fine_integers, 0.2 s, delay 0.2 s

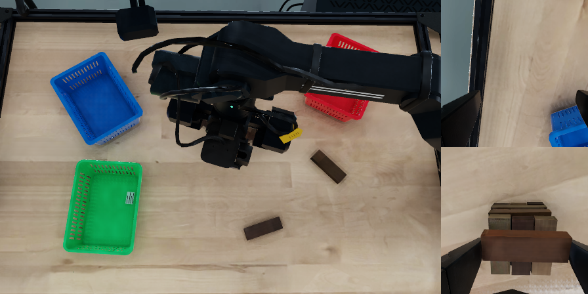R 91 -17 101, 0 0 -100, 29 96 0, 68. L 313 145 112, 1 -2 -100, -98 -18 -1, 79. Camera -118 16 708, 29 -3 -96, -1 -100 3
9106,-1685,10131,4594,31050,-32,6834,31332,14470,11161,24106,-20062,288,7914

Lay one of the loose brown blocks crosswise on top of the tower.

8966,-1731,8754,4578,31048,-48,5754,31332,14470,11160,24104,-20078,282,7979
